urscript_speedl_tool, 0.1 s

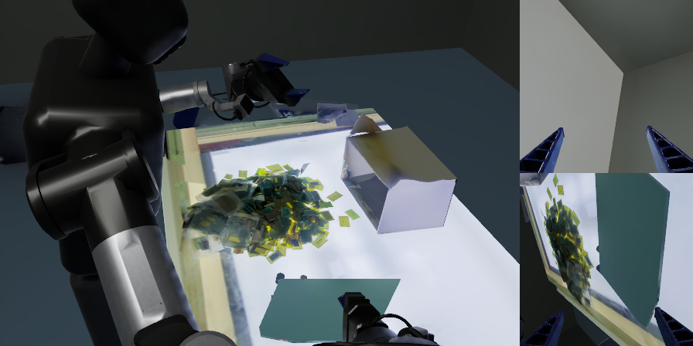R 148 744 520, -7 59 80, -2 80 -59, 79. L 76 465 940, 46 -43 -78, 60 79 -9, 75. Camera 895, 0 61 79, 100 0 0

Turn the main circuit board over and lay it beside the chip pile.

speedl(in_tool([0.000, 0.000, 0.000, 0.00, 0.00, 0.00]), a=5) # right
rq_move(59) # right
speedl(in_tool([0.000, 0.000, 0.000, 0.00, 0.00, 0.00]), a=5) # left
rq_move(69) # left
